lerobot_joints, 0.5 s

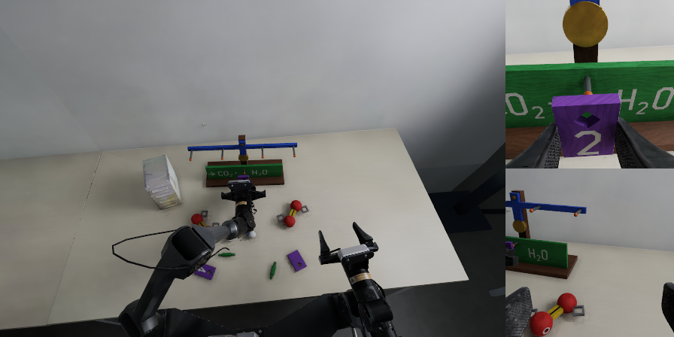R joints 7 -1 0 -5 14 0, 182 -282 214, 99 11 -13, 12 -99 7, 100. L joints -50 135 -76 -67 -46 35, 460 -14 84, 94 -6 -34, -6 -100 1, 41. Camera -87 -25 983, 56 -3 -83, -9 -100 -3
{"right_j1.pos": 7.0, "right_j2.pos": -1.0, "right_j3.pos": 0.3, "right_j4.pos": -4.6, "right_j5.pos": 14.0, "right_j6.pos": 0.3, "right_grip.pos": 100, "left_j1.pos": -50.4, "left_j2.pos": 134.7, "left_j3.pos": -76.2, "left_j4.pos": -67.1, "left_j5.pos": -45.8, "left_j6.pos": 35.0, "left_grip.pos": 41}

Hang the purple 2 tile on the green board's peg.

{"right_j1.pos": 7.0, "right_j2.pos": -1.0, "right_j3.pos": 0.3, "right_j4.pos": -4.6, "right_j5.pos": 14.0, "right_j6.pos": 0.3, "right_grip.pos": 100, "left_j1.pos": -49.4, "left_j2.pos": 137.1, "left_j3.pos": -79.7, "left_j4.pos": -67.6, "left_j5.pos": -43.8, "left_j6.pos": 37.0, "left_grip.pos": 0}
